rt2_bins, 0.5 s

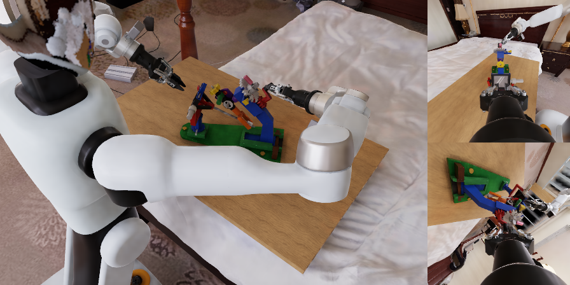R 595 -106 347, 16 95 -28, -71 30 64, 20. L 438 139 311, 42 -67 -61, -85 -53 0, 22. Camera -198 -616 1003, 52 49 -70, 69 -72 0

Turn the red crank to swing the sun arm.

0 136 129 125 128 128 128 255 128 128 128 128 128 128 200
